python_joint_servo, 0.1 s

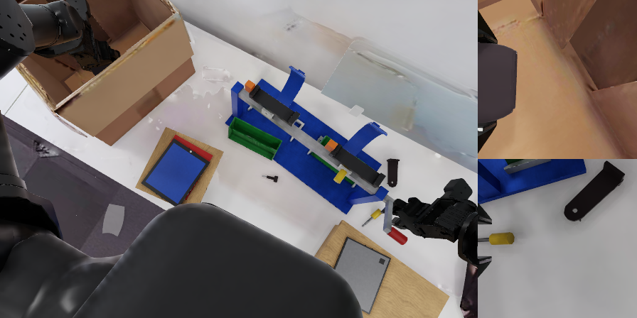R joints -41 -52 71 -60 -128 53 -34, 379 -357 72, -4 19 -98, -39 -91 -16, 34. L joints 99 126 26 -52 160 24 13, 379 611 94, 11 19 -98, 67 -74 -7, 77. Camera 159 20 966, 17 9 -98, 47 -88 0
right.servo_j([-0.720, -0.908, 1.235, -1.055, -2.233, 0.921, -0.591])
right.gripper.move(0.034)
left.servo_j([1.720, 2.191, 0.453, -0.910, 2.797, 0.420, 0.227])
left.gripper.move(0.077)

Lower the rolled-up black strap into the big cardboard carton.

right.servo_j([-0.722, -0.909, 1.235, -1.061, -2.229, 0.916, -0.594])
right.gripper.move(0.036)
left.servo_j([1.767, 2.224, 0.464, -0.841, 2.821, 0.458, 0.205])
left.gripper.move(0.066)
